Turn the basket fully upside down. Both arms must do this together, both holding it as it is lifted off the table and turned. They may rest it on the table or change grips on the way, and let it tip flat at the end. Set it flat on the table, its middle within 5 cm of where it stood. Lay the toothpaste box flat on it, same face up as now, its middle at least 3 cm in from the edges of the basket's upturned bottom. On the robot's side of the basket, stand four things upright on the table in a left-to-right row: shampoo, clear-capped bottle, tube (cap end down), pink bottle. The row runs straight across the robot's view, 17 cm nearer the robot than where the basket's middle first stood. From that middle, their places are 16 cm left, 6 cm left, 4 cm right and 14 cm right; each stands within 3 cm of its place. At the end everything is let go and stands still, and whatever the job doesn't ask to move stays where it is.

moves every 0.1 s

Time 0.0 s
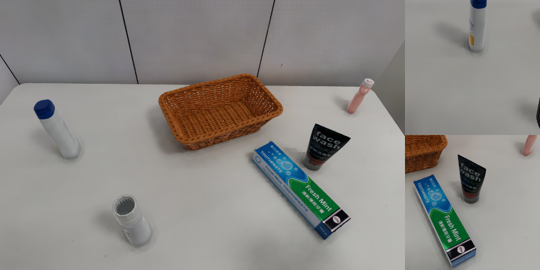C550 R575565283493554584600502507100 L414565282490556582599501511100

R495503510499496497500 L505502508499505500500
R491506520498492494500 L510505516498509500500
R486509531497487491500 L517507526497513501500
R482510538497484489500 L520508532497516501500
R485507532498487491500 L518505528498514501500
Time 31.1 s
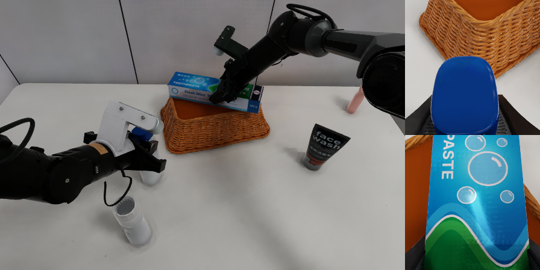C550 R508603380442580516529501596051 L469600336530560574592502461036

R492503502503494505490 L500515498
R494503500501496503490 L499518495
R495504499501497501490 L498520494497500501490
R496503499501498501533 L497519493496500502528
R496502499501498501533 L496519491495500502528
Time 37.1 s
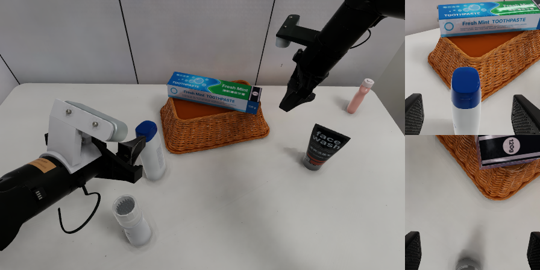C550 R548587357474596508542504591074 L465580324536541584592501460063

R541508475494506487500 L497511495497500502500
R539508476494506487500 L496511496497500502500
R536509477494506488500 L496511496497500502500
R532510480495505490500 L497511496497500502500
R528510483496505491500 L497511495497500502500
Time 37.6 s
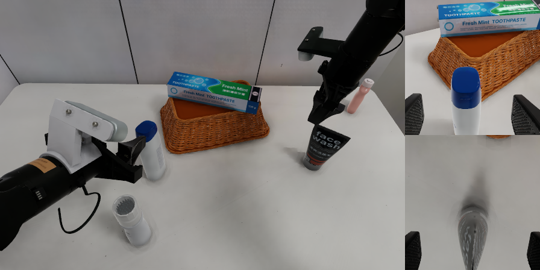C550 R562588349489599503549502587074 L465580324536541584592501460063

R523509486496504493500 L496511496497500502500
R518508489497503494500 L496511496497500502500
R514509491497502495500 L496511496497500502500
R511510492498502496500 L497511495497500502500
R510511493498502496500 L497511495497500502500
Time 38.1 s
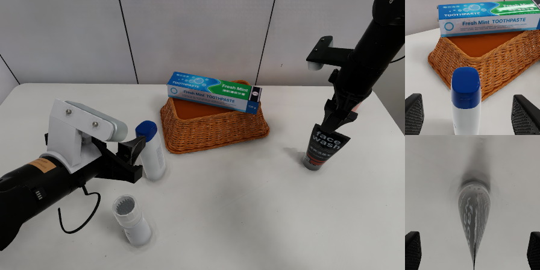C550 R568590345496600500553502585074 L465580324536541584592501460063

R509511494498502496500 L496511496497500502500
R509510496499502496500 L497511496497500502500
R508510497499502497500 L496511496497500502500
R506509497 L496511496497500502500
R505507498 L496511496497500502500
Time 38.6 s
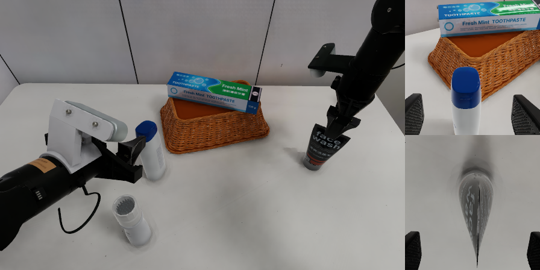C550 R570592343499600498554502584074 L465580324536541584592501460063

R503505499 L497511495497500502500
R503504500 L497511495497500502500
R502504500 L497510496497500502500
R502504500 L498509497497500502500
R502504500 L498509497497500502500
R502504500 L498509497497500502500
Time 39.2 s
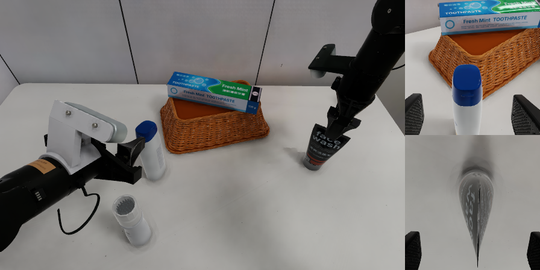C550 R570592343500600498555502584074 L465581324536542584592501460063

R502504500 L498509496497500502500
R502504499 L498509496497500501500
R502503499 L499508496
R501503499 L499508496
L499508496498501502500
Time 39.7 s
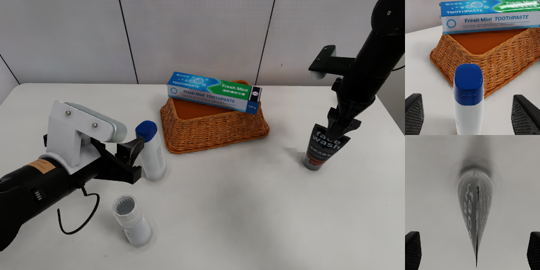C550 R571593343500600499555501584074 L464581324535542584592501461063

L499508496
L499508496
L499508496
R501512500 L499508496497501501500
R501522501 L500507497
R501535502 L500506498
R501543502 L500504498
R501542502499501499500 L500504499
